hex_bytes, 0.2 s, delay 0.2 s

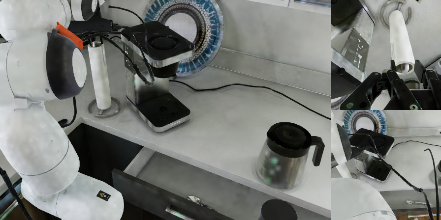R -247 559 1090, -2 92 40, -100 1 -6, 37. Camera 909, 0 63 78, 100 0 0

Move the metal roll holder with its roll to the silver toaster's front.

7FB8038078027FE807901
